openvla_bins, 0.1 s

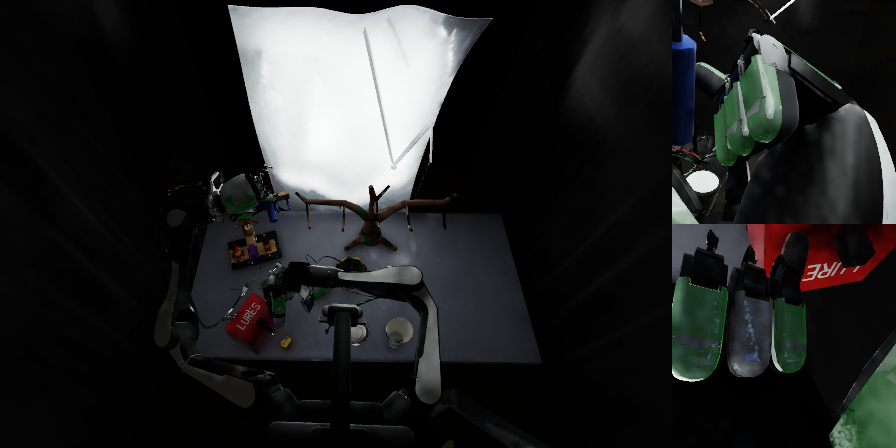R -185 282 1185, -46 89 7, 42 28 -86, 69, tips 36 120 70, 41 25 77, 23 75 5, 37 73 -8, 46 76 -27. L -198 -63 1113, 63 28 72, 74 -50 -46, 19, tips 22 -94 80, 22 -48 82, 17 -74 18, 35 -74 8, 51 -73 -3. Camera 1291, 0 -56 -83

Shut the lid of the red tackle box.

128 124 120 128 129 127 201 128 128 128 128 128 128 128 128 128 128 128 128 128 128 128 128 128 128 128 128 128 0 128 128 128 128 128 128 128 128 128 128 128 128 128 128 128
